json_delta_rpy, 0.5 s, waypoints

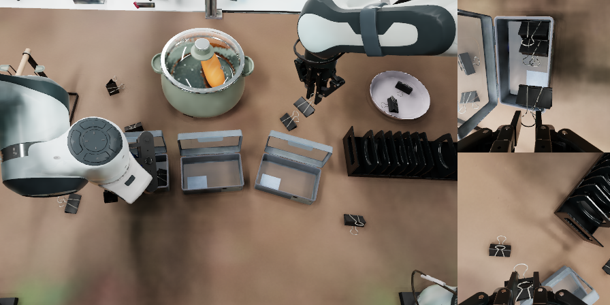R 502 -251 171, -17 -12 -98, -75 -62 21, 22. L 306 242 116, 25 22 -94, -95 -13 -28, 21. Camera -8 2 863, 45 -4 -89, -2 -100 4

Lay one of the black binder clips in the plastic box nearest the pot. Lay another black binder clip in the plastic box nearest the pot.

{"right": {"position": {"x": -5.5, "y": 11.8, "z": 4.9}, "rotation": {"roll": 1.6, "pitch": -0.3, "yaw": 2.9}, "grip": 0.00}, "left": {"position": {"x": 12.8, "y": -7.6, "z": -2.2}, "rotation": {"roll": 0.2, "pitch": -0.2, "yaw": -2.9}, "grip": 0.00}}
